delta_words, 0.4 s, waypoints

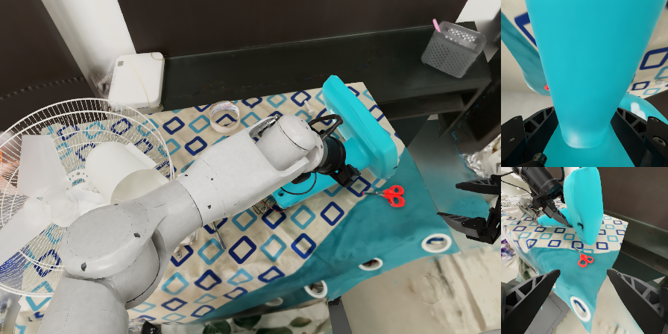R 407 659 283, -57 66 49, 65 0 76, 82. L 219 685 401, 64 70 32, -46 1 89, 65. Camera 778, 0 87 49, 100 0 0

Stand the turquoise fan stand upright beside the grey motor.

R right 0 open 1 L left 21 up 54 near 11 tipnear 16 ccw 12 tipright 14 close 41
